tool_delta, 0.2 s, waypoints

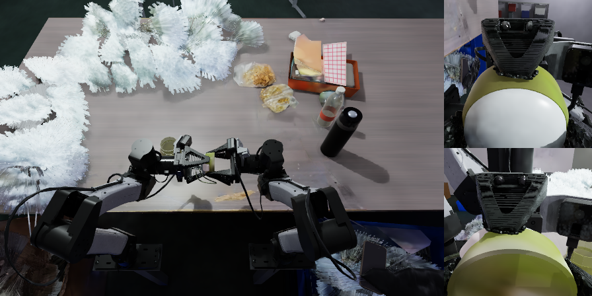R -30 695 391, -100 -1 -1, -1 3 100, 70. L -42 696 386, 100 0 0, 0 -100 2, 70. Camera 912, 1 84 54, 100 -1 0

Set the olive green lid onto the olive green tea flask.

R500500500500500500466 L500500500500500500459
